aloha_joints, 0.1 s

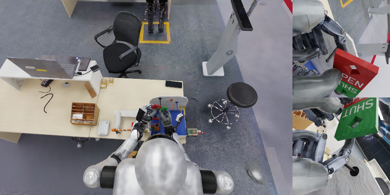R joints -11 13 28 -83 -30 0 -20, 412 -27 343, 12 75 65, 99 -8 -9, 31, tips 46 123 106, 42 162 117, 15 109 55, -1 115 59, -24 114 57. L joints -19 -4 -39 -98 5 21 10, 416 6 368, 25 -96 14, -97 -25 -1, 6, tips 38 -124 80, 42 -131 123, 17 -105 64, 1 -110 63, -23 -110 63. Camera -19 39 1316, 47 3 -88, 4 -100 -1
[-0.324, -0.069, -0.674, -1.715, 0.090, 0.368, 0.170, 0.06, 0.038, -0.124, 0.080, 0.042, -0.131, 0.123, 0.017, -0.105, 0.064, 0.001, -0.110, 0.063, -0.023, -0.110, 0.063, -0.186, 0.234, 0.489, -1.449, -0.517, -0.007, -0.341, 0.32, 0.046, 0.123, 0.106, 0.042, 0.162, 0.117, 0.015, 0.109, 0.055, -0.001, 0.115, 0.059, -0.024, 0.114, 0.057]

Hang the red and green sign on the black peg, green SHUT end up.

[-0.324, -0.069, -0.674, -1.715, 0.090, 0.368, 0.170, 0.00, 0.038, -0.124, 0.080, 0.042, -0.131, 0.123, 0.017, -0.105, 0.064, 0.001, -0.110, 0.063, -0.023, -0.110, 0.063, -0.222, 0.201, 0.535, -1.447, -0.556, -0.049, -0.359, 0.13, 0.043, 0.129, 0.099, 0.041, 0.151, 0.116, 0.015, 0.109, 0.055, -0.001, 0.115, 0.059, -0.024, 0.114, 0.057]
